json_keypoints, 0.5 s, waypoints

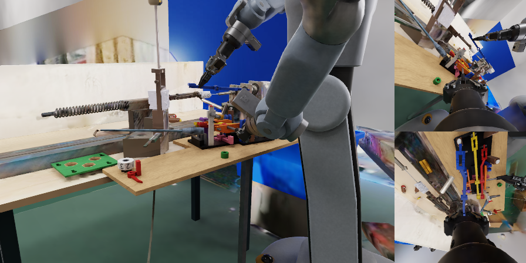R 398 -21 203, 47 37 -80, -66 75 -4, 9. L 218 57 79, 53 -77 -36, -40 -59 70, 15. Camera -71 926 307, 44 -86 -25, -89 -45 0
{"right": {"points": [341.4, -65.9, 298.6, 407.6, -32.2, 203.3, 388.6, -10.6, 202.1]}, "left": {"points": [155.4, 149.7, 121.7, 211.6, 46.6, 91.3, 225.4, 67.3, 66.8]}}

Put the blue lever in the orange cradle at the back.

{"right": {"points": [325.0, -38.9, 232.8, 376.9, 11.6, 136.6, 360.9, 23.7, 136.4]}, "left": {"points": [155.4, 149.7, 121.5, 214.5, 51.0, 86.1, 222.5, 62.8, 72.0]}}
